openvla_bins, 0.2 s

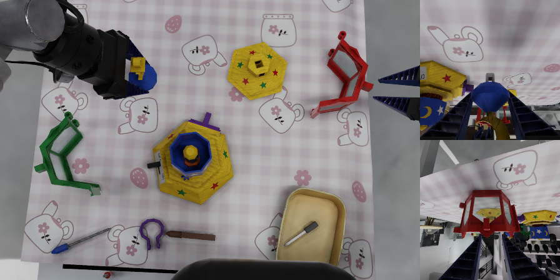R 322 -94 898, -71 -11 69, -34 92 -19, 34. L -129 -121 931, 50 19 84, 1 -98 22, 54. Camera 968, 0 -21 -98

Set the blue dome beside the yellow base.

132 127 132 128 128 129 83 122 132 136 128 128 128 34
